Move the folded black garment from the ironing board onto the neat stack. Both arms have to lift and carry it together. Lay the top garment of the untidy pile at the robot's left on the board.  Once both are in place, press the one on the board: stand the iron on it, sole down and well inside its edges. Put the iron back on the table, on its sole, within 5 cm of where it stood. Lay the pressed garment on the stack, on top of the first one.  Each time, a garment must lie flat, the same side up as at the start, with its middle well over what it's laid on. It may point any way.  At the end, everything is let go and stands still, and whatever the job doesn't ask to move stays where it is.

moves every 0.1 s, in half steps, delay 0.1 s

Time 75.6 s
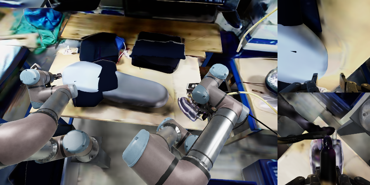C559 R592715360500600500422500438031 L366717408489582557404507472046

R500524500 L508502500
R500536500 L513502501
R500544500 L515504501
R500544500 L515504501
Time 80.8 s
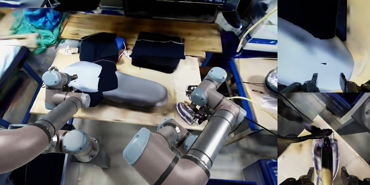C559 R592720359500600500422500438055 L388722409489582557404507472046

R500496518502502498500
R499490537503504495500
R495486564507506493500
R488480592512508491500
R478476621516508490500
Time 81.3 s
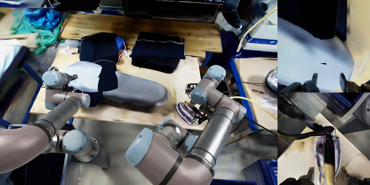C559 R591719365502600502421503439055 L388722409489582557404507472046

R461472649521510492500
R438472674525512493500
R410472696529514494500
R376476711535514499500
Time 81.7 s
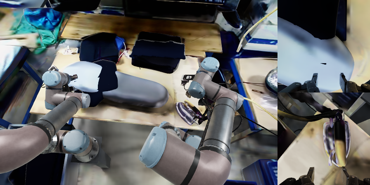C559 R587716380505599509419510443055 L388722409489582557404507472046

R339480719537516502500
R363488669529512504500
R332492667531512510500
R301498662531512514500
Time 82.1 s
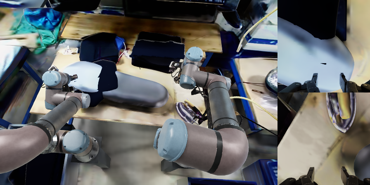C559 R570713406506597524415518450055 L388722409489582557404507472046

R334502624525508513500
R295506626526508517500
R261512617527508523500
R304512590521506520500
